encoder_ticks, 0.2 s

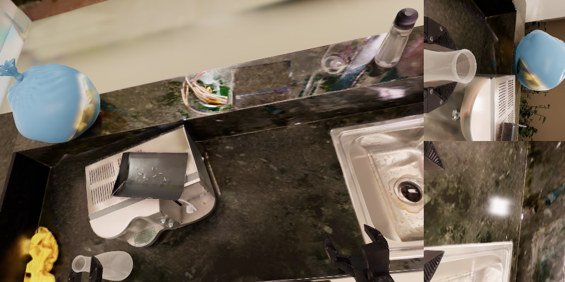R joints 59 -11 -4 -142 -6 22 2, 263 -237 121, 80 10 -59, 14 -99 3, 103. L joints 77 23 39 -125 50 -15 -3, 231 530 241, 92 21 -33, 22 -97 -1, 44. Camera 148 -28 1048, 45 16 -88, -8 -97 -22
2720,1920,2003,435,1978,2304,2076,103,2929,2308,2495,623,2617,1879,2011,44

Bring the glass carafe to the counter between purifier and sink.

2720,1920,2003,435,1978,2304,2076,103,2983,2253,2437,556,2540,1845,2006,0
